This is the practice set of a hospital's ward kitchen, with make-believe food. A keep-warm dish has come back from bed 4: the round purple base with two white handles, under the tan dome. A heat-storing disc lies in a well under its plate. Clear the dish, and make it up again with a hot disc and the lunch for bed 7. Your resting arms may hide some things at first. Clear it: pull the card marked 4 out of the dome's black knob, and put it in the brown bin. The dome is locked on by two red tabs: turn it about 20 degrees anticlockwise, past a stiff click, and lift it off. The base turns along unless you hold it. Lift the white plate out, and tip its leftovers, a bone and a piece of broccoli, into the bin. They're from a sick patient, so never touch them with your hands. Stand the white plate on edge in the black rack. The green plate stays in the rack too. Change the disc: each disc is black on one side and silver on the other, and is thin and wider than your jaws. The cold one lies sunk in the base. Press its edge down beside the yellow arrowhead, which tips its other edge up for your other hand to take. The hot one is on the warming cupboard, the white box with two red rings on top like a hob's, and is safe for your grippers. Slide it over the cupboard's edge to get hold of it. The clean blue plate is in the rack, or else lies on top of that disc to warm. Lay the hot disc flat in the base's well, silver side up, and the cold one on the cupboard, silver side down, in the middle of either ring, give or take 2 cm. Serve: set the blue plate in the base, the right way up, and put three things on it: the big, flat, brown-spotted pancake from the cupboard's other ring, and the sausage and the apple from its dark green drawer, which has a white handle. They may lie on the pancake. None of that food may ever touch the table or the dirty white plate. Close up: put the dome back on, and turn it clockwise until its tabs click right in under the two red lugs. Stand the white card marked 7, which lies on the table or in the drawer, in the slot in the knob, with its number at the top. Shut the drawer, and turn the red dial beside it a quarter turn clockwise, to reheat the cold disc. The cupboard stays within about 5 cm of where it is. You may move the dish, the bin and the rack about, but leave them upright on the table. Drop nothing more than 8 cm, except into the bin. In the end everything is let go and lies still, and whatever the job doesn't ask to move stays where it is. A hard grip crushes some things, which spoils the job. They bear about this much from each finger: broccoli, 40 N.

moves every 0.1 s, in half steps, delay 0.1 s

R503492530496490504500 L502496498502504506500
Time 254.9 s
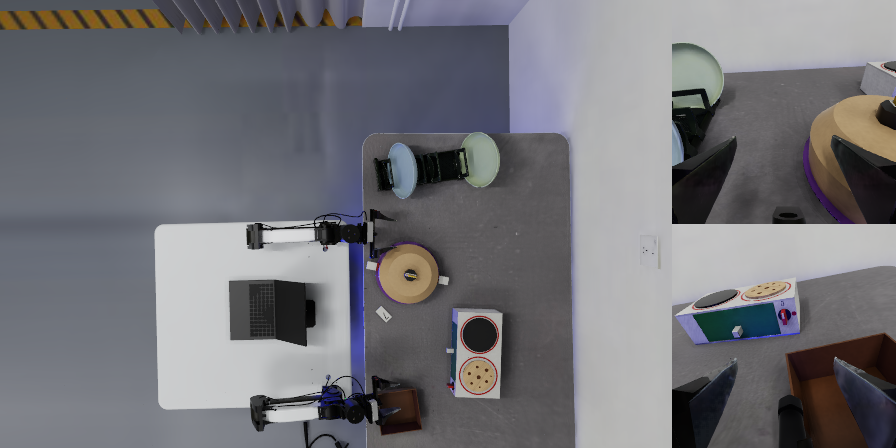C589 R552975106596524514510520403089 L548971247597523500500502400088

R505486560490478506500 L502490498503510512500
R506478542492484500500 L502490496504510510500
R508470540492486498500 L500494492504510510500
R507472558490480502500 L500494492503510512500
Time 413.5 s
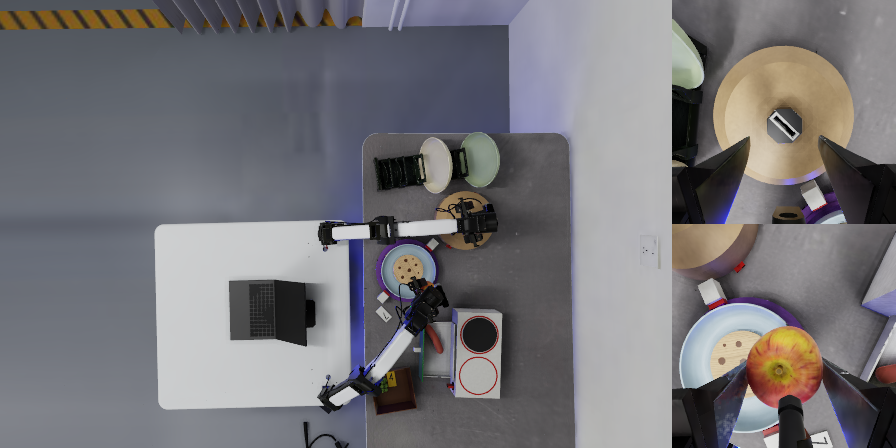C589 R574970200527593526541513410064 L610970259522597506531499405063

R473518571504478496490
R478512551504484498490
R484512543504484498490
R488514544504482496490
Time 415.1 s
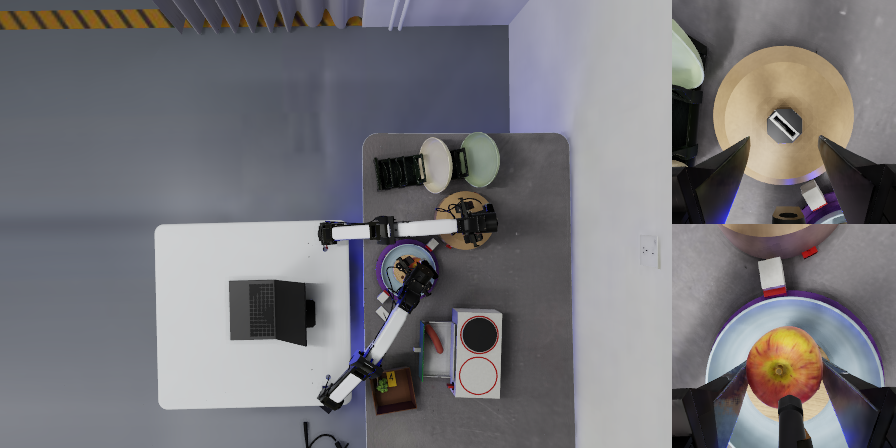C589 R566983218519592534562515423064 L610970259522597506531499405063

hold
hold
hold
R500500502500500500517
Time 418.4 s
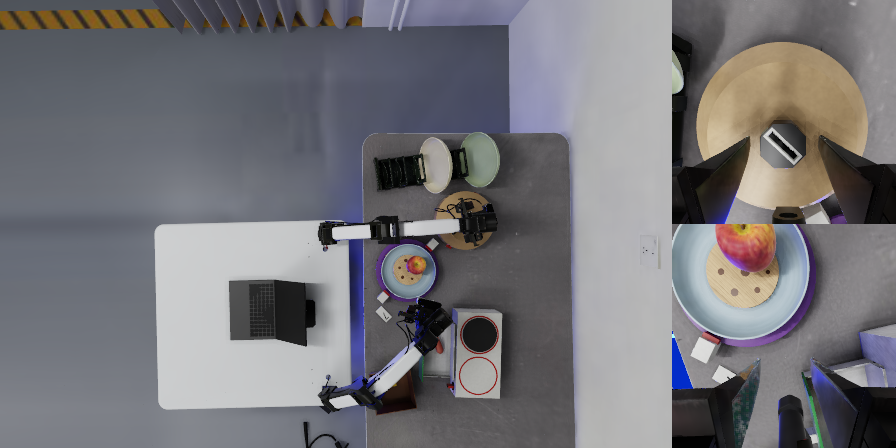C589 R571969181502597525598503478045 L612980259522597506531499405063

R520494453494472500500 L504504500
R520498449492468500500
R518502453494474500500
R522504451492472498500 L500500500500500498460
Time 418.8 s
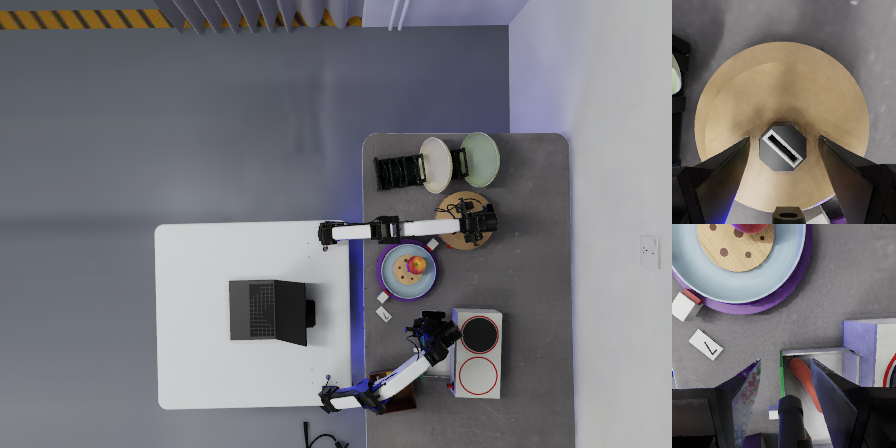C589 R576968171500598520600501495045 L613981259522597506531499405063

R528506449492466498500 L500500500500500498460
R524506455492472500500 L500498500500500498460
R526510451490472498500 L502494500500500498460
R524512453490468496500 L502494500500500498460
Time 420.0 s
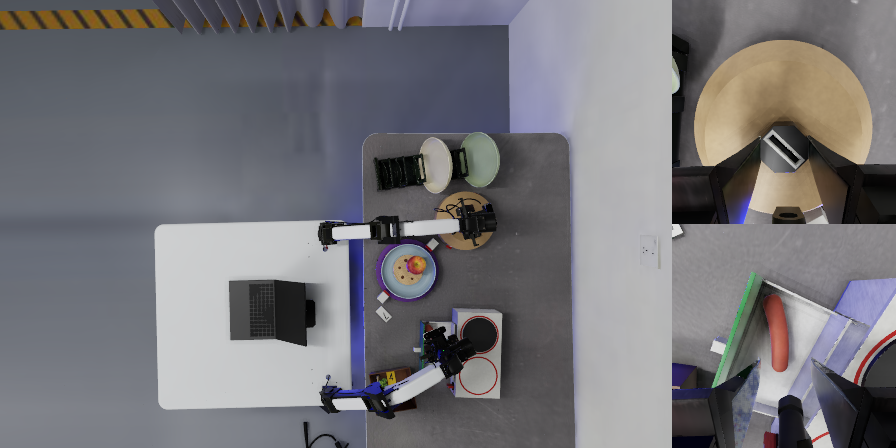C589 R588977152502600503591497541045 L613981259522597506531499405040

R488510507498490500500
R486510505498490500500
R486510505498490498500
R490506504498494500500
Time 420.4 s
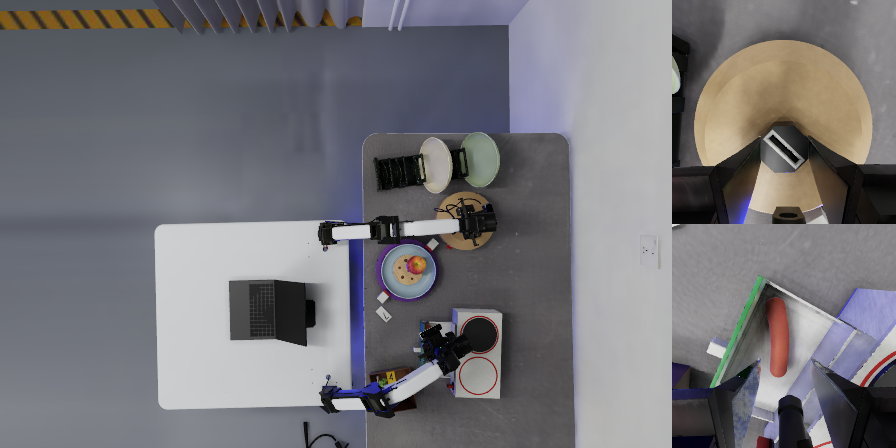C589 R587980153504600501589496546045 L613981259522597506531499405040

R492500504
R494498502
R494498504
R492500502
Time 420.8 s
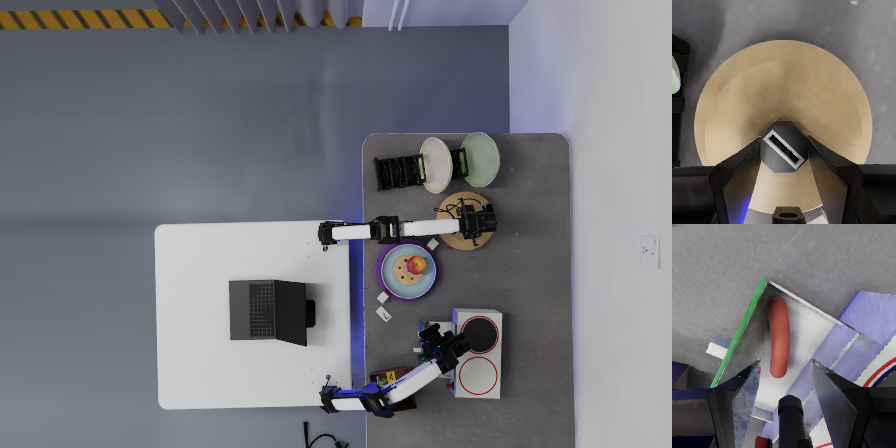C589 R587980153505600501588496548045 L613981259522597506531499405040

R492500502
R492500502
R494500502
R494500502
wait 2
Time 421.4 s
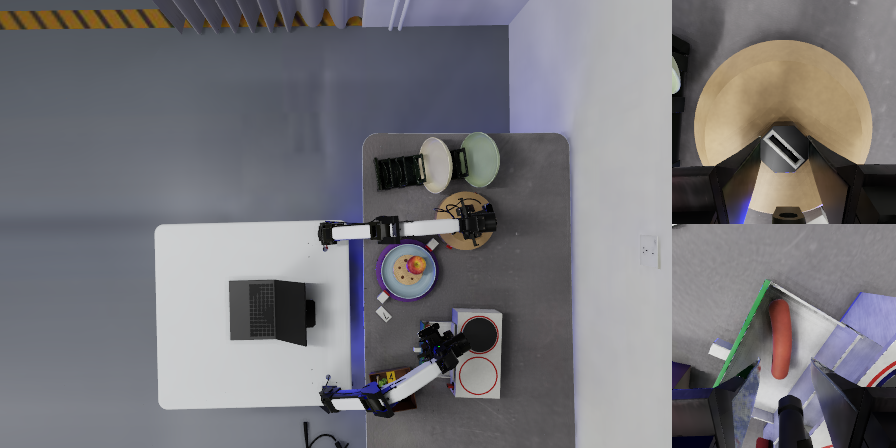C589 R586980153504600501588497548045 L613981259522597506531499405040

hold
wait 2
R502524500
R502546498
R506536500
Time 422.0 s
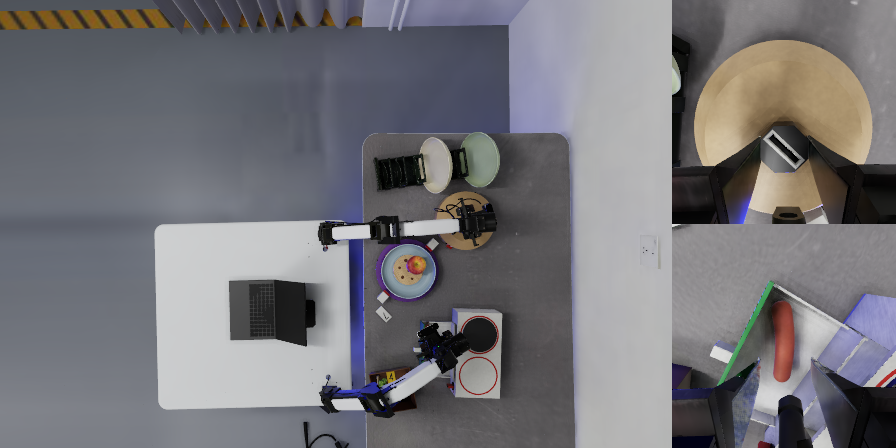C589 R585983153503600501588498548045 L613981260522597506531499405040

R510530502502502496500
R508534500
R506534498
R508526500
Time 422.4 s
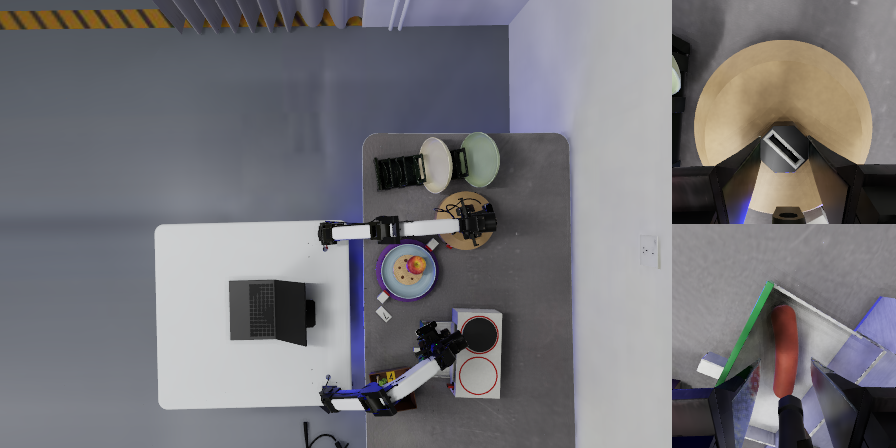C589 R585989153503600501588497548045 L613981260522597506531499405040

R504524500
R502522500
R498522498
R494524498
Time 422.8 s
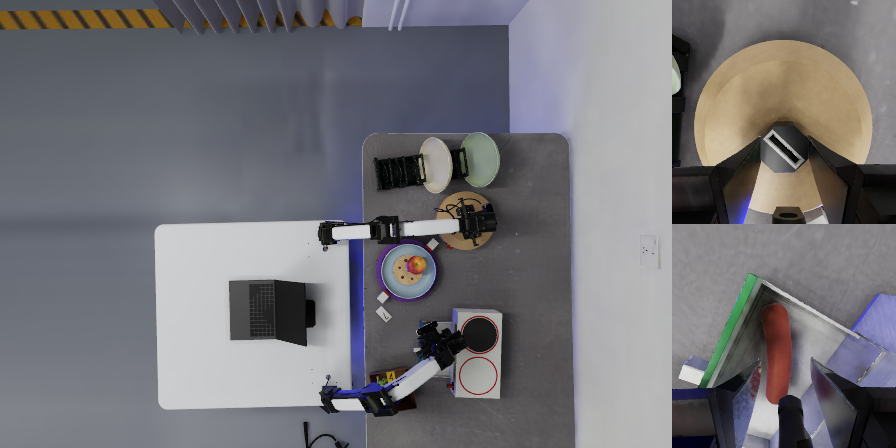C589 R587992153506600502588493547044 L613981260522597506531499405040

R492528498498502506500
R492530498498502506500
R492530498498502506500
R492524498
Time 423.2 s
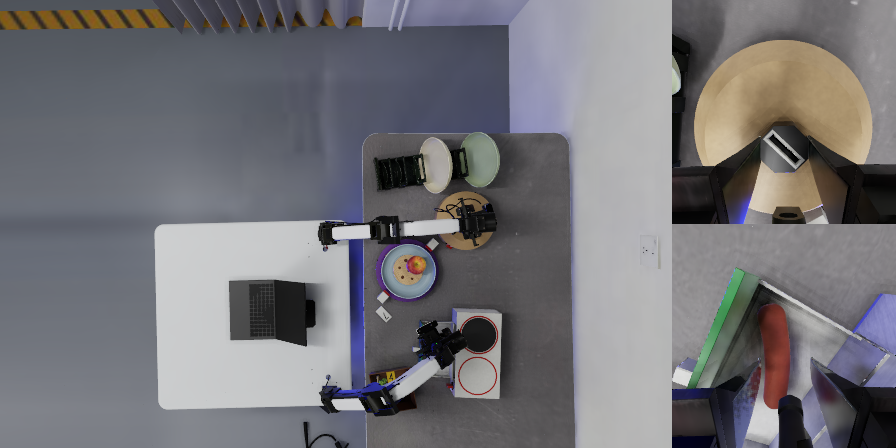C589 R588994153506600503588493547044 L613981260522597506531499405040

R492518498
R492514498498500506460
R490514498498500506460
R492510498498500504471
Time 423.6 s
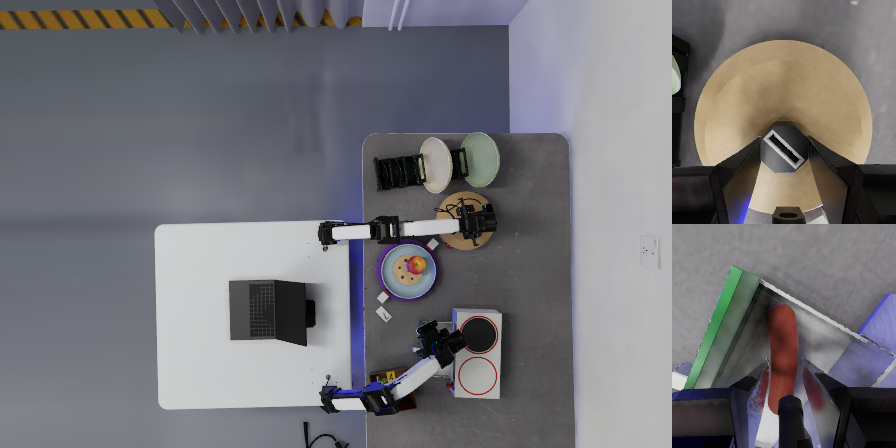C589 R587995153505600502588495547024 L613981260522597506531499405040

R496510500498500502477
R496506500498500502478
R498506500498500502478
R498506500
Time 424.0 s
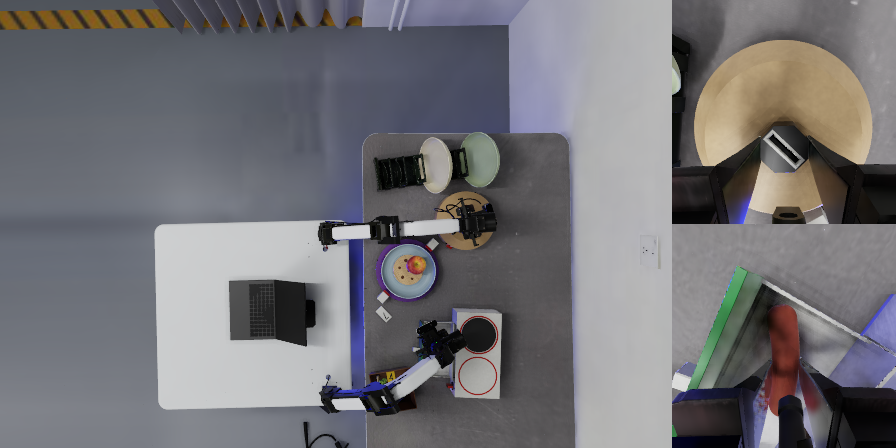C589 R587996153505600502588495547023 L613981260522597506531499405040

R498506500
R498506500
R498506500
R498506500
R498506500
R498506500
R498506500
R500502500496500506490
R502498498493500512490
R504496498493500514490
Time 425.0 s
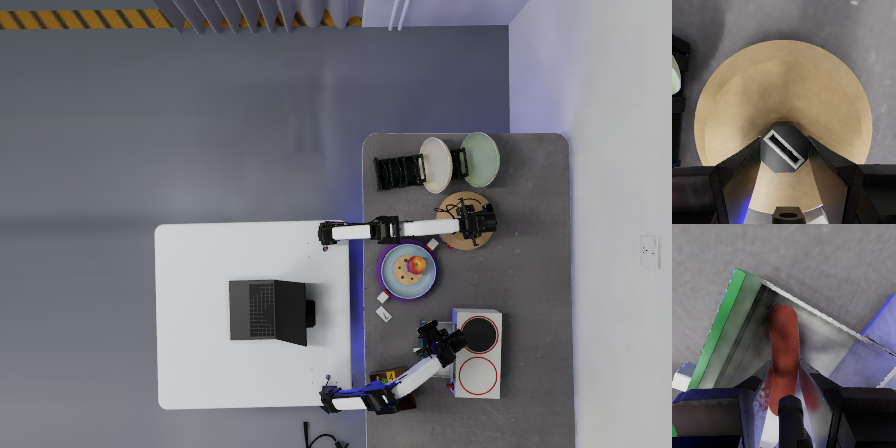C589 R587995153502600500588498547023 L613981260522597506531499405040

R504496498493500512490
R502496498498500508490
R502496498
R502496498500500500514
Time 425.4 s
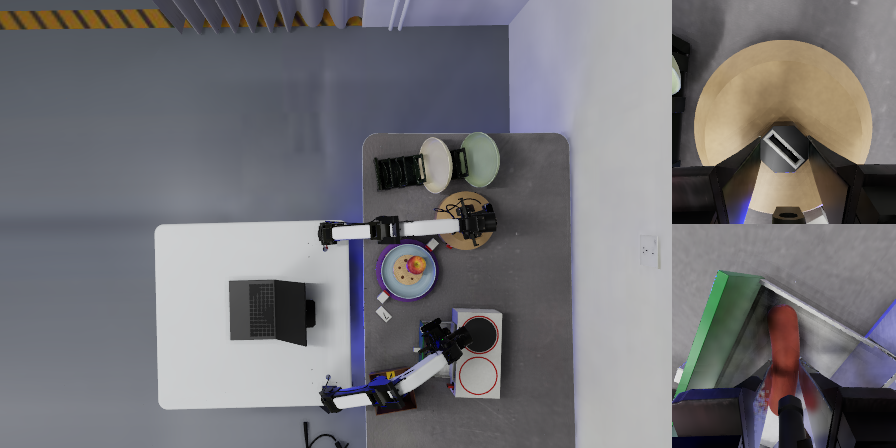C589 R587995153495600497588505547023 L613981260522597506531499405040

R502496498500500500509
R502496498500500500507
R504494498
R506494498
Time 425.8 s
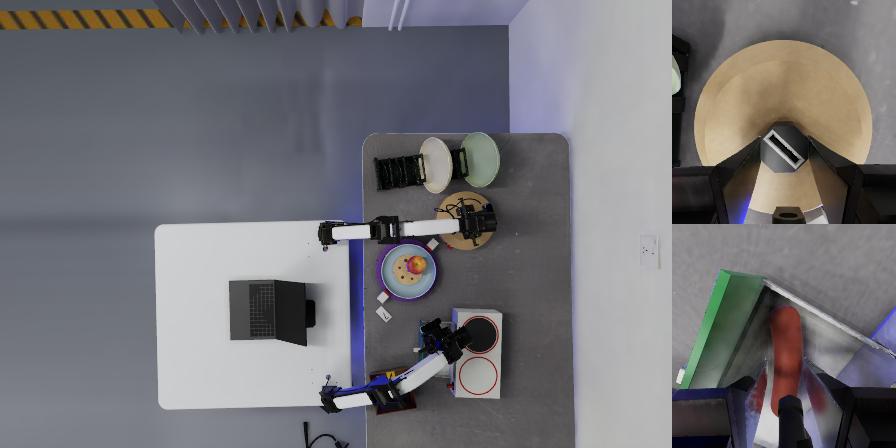C589 R587996153494600497588507546032 L613981260522597506531499405040

R506494500
R506500500
R502508500
R502510500
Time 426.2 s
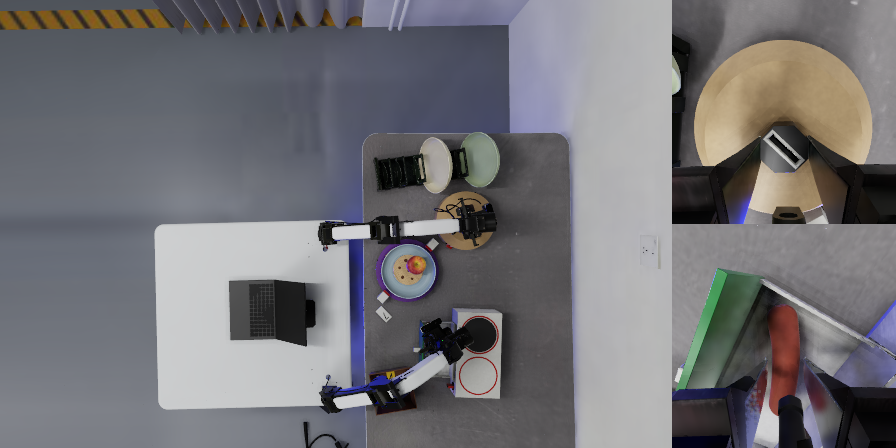C589 R587996153495600497588506546032 L613981260522597506531499405040

R502506500
hold
hold
hold
R500502498500500500469
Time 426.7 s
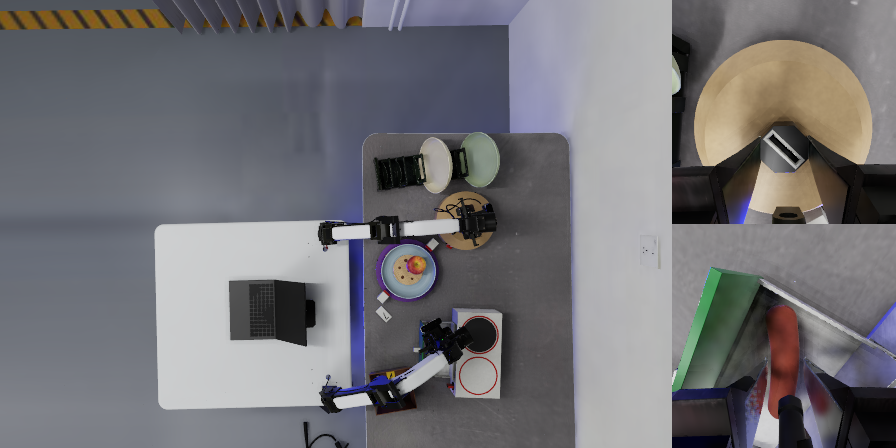C589 R588996153495600497588506546032 L613981260522597506531499405040

R500502498500500500469
R500502500500500500476
R500502500500500500477
R500502498500500500477
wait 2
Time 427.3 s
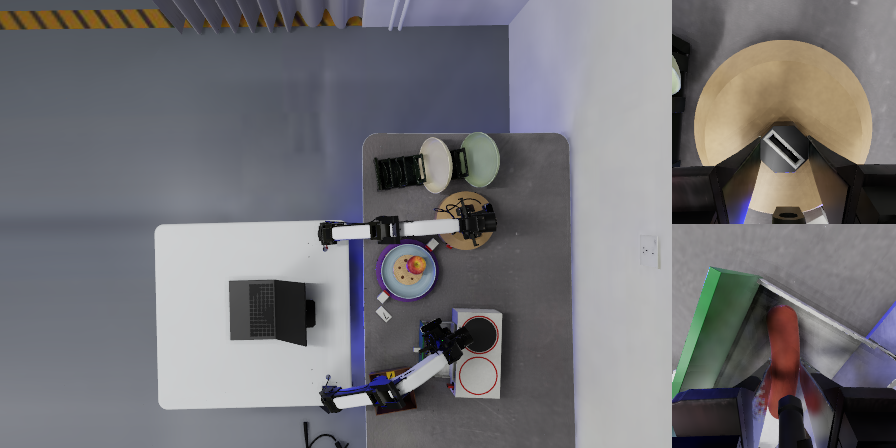C589 R588996153495600497588505546024 L613981260522597506531499405040

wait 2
R500480500
R500456500
R498438498
R494434498
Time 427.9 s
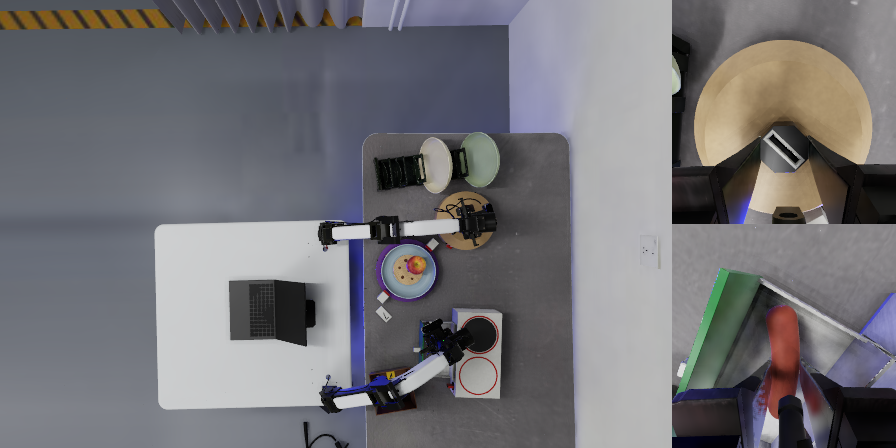C589 R588992153495600498588505546024 L613981260522597506531499405040

R494458498
R494480498
R496492498
R498492500
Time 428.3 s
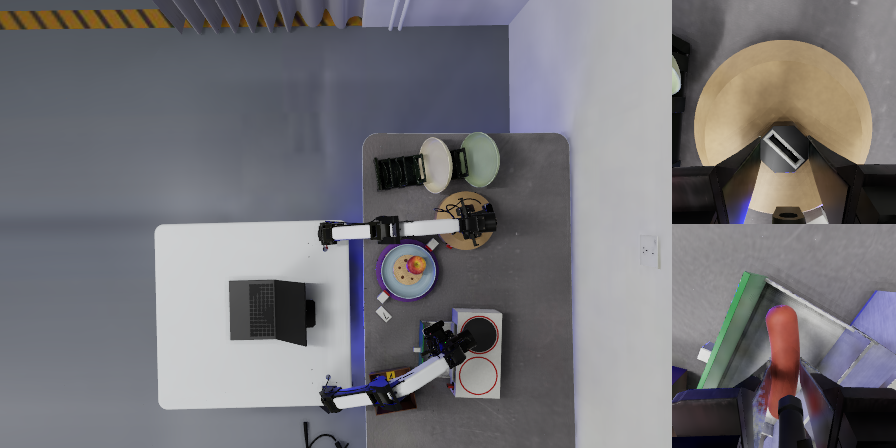C589 R588986153495600497588506546024 L613981260522597506531499405040

R498492500
R498492500
R500494500
R500496500
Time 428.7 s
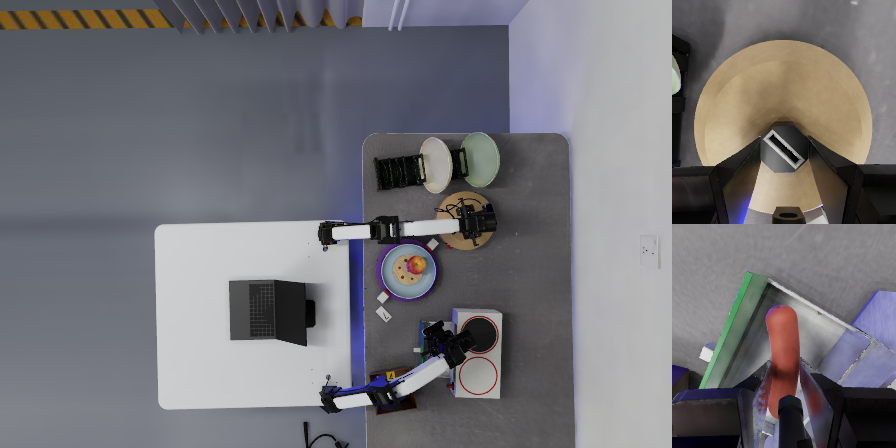C589 R588986153495600497588506546024 L613981260522597506531499405040

hold
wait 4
R502472502505500488490
R506442506511500478490
R499422528515496475490
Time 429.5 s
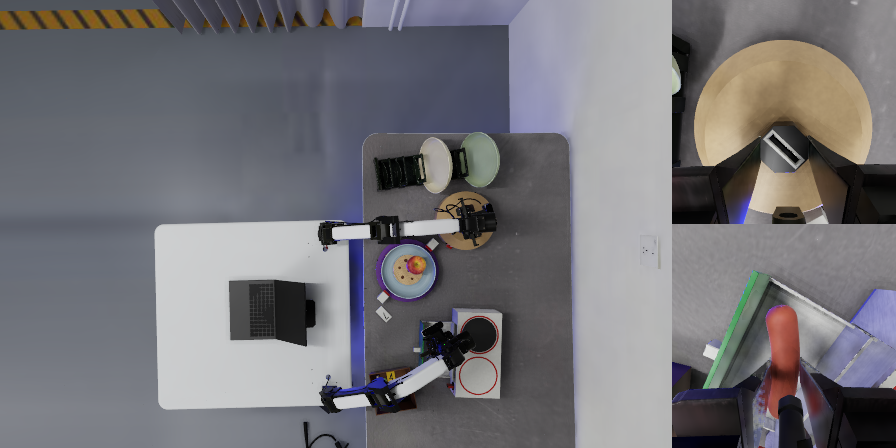C589 R587982153499600499589502546024 L613981260522597506531499405040

R488426546515492477490
R471458561509490488490
R465480567504490494490
R463492566502492498490
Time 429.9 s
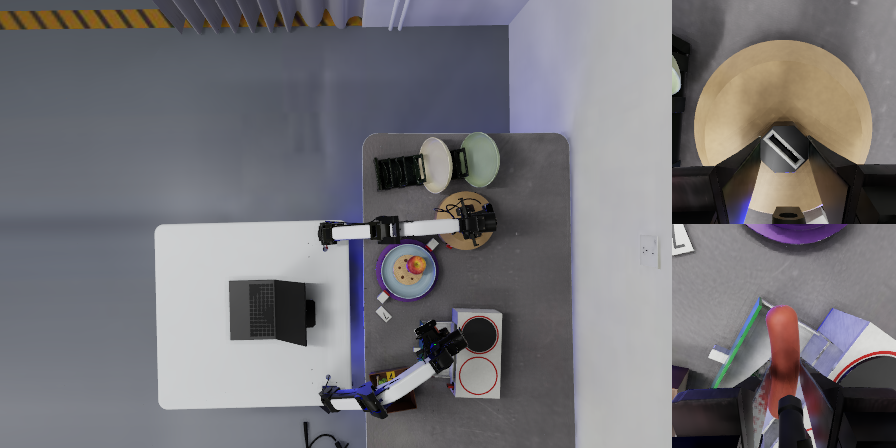C589 R584970161511599507585487551024 L613981260522597506531499405040

R478494543
R478498541502498498490
R472502551502496498490
R461504568502494498490
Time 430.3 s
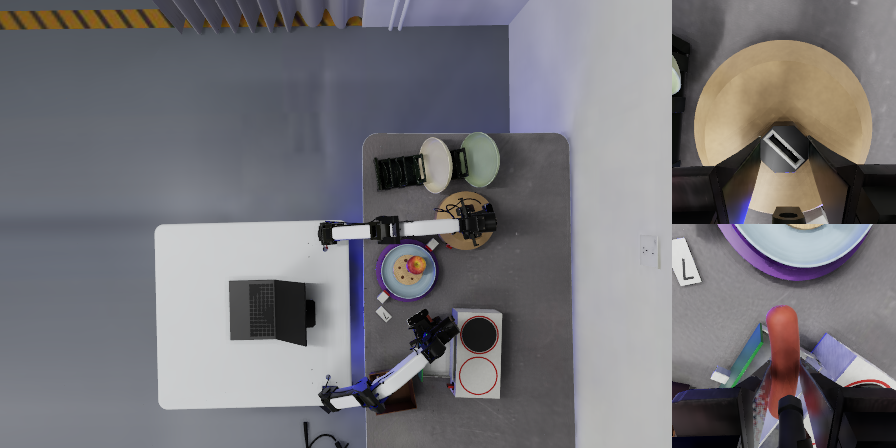C589 R577969172511599508582486555024 L613981260522597506531499405040

R474504547
R478506541502498500490
R476508551502498498490
R461512568502494498490
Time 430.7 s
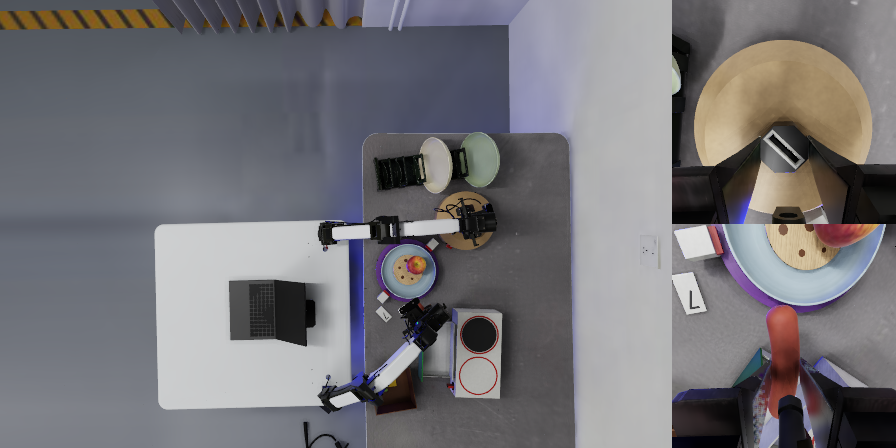C589 R571970181512599509580486558024 L613981260522597506531499405040

R472508549
R478510543502498498490
R478514551502498498490
R463518568502494498490
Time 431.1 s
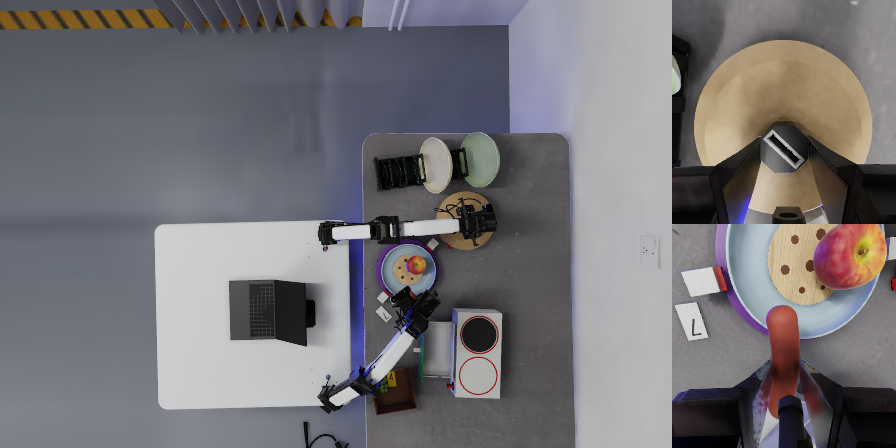C589 R565972191512599510578485561024 L613981260522597506531499405040

R474512547
R478516541502496498490
R478524549502496498490
R467532561504492498490
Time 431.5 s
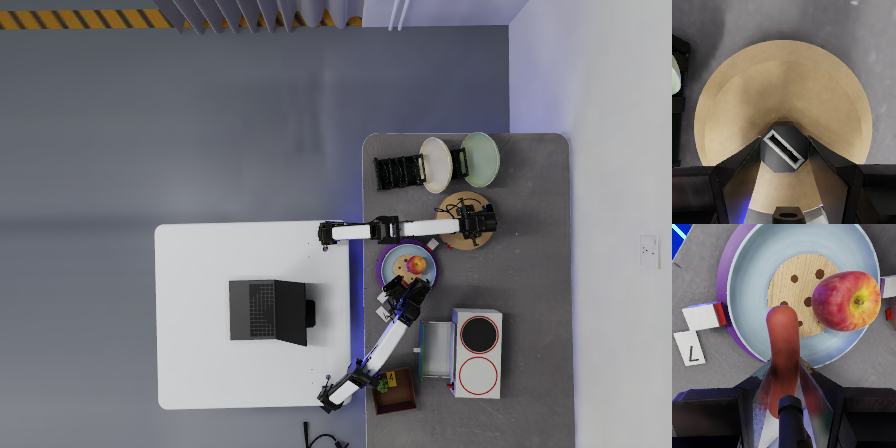C589 R560975199512599510575484564024 L613981260522597506531499405040

R474522545504494498490
R487522533
R491530528502498498490
R489534528500496498490
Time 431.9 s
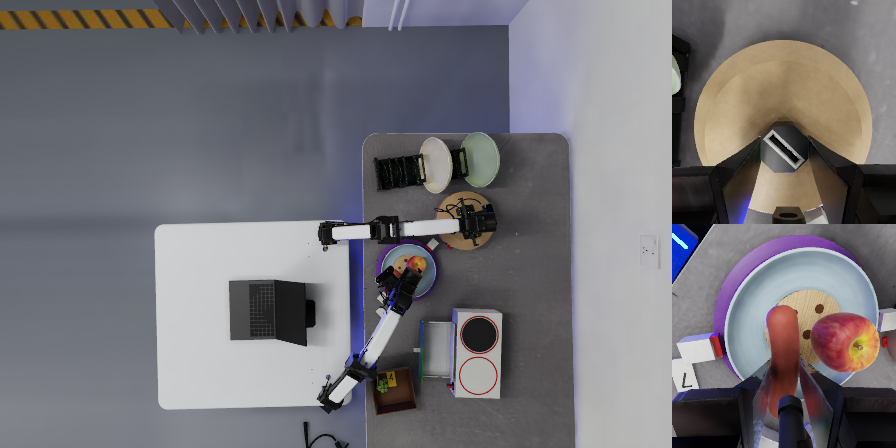C589 R555979206512598512572483567024 L613981260522597506531499405040

R491522522
R499520512
R506522506500500500490
R506522504
